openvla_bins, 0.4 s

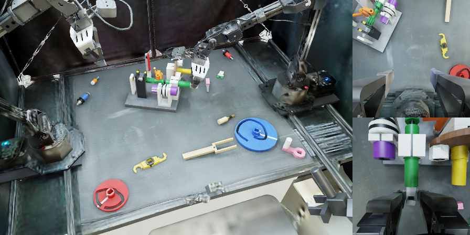R 69 -132 1153, -26 63 74, 15 -73 67, 16. L -219 -174 847, 37 54 75, 29 70 -65, 50. Camera 864, 0 -67 -74

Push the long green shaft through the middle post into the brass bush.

122 128 129 128 128 128 0 128 128 128 128 128 128 209
